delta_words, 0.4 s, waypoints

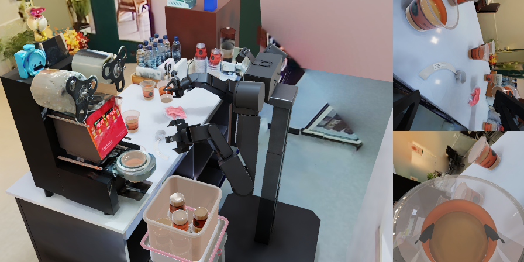R -161 947 1741, -89 26 -36, 4 86 52, 64. L -109 962 1355, -67 51 54, -22 -83 52, 99. Camera 1118, 0 56 83, 100 0 0

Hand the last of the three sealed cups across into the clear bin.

R right 15 up 32 near 86 tipnear 22 ccw 4 tipleft 1 close 41 L left 1 up 47 away 119 tipaway 26 cw 2 tipleft 10 open 1
